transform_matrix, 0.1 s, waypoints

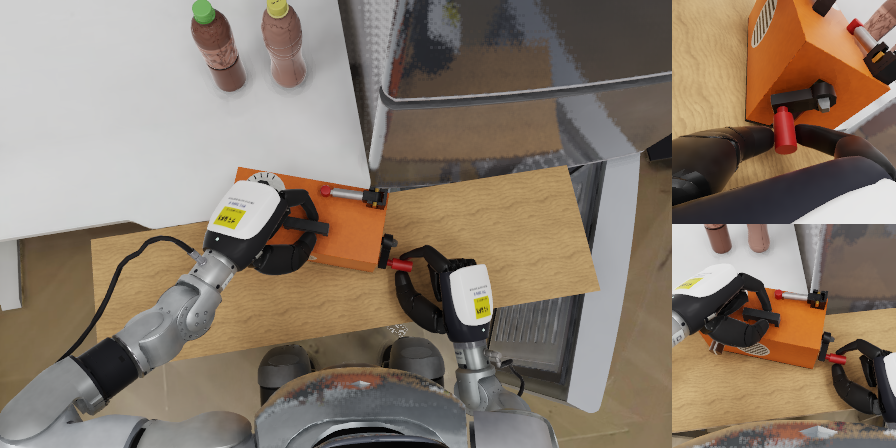R 224 -92 52, 53 76 -37, 79 -29 54, 16, tips -19 106 185, -18 136 193, -18 100 111, -38 101 108, -57 106 101. L 276 49 132, 0 -77 -63, 97 -15 19, 16, tips 9 107 186, 12 138 193, 12 102 112, 31 108 109, 50 113 101. Camera 117 22 891, 21 -1 -98, -5 -100 0
right matrix: -0.306 0.790 0.532 0.224 0.579 -0.290 0.762 -0.092 0.756 0.541 -0.368 0.052; gripper: 0.016; thumb: -0.019 0.106 0.185; index: -0.018 0.136 0.193; middle: -0.018 0.100 0.111; ring: -0.038 0.101 0.108; little: -0.057 0.106 0.101
left matrix: 0.244 0.970 0.004 0.276 0.614 -0.151 -0.774 0.049 -0.750 0.192 -0.633 0.132; gripper: 0.016; thumb: 0.009 0.107 0.186; index: 0.012 0.138 0.193; middle: 0.012 0.102 0.112; ring: 0.031 0.108 0.109; little: 0.050 0.113 0.101

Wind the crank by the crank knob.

right matrix: -0.310 0.799 0.516 0.209 0.579 -0.272 0.769 -0.087 0.754 0.536 -0.378 0.077; gripper: 0.000; thumb: -0.019 0.105 0.185; index: -0.018 0.135 0.193; ring: -0.038 0.101 0.107
left matrix: 0.241 0.970 -0.007 0.274 0.617 -0.159 -0.771 0.049 -0.749 0.182 -0.637 0.128; gripper: 0.000; thumb: 0.010 0.105 0.187; index: 0.012 0.137 0.192; little: 0.049 0.113 0.101
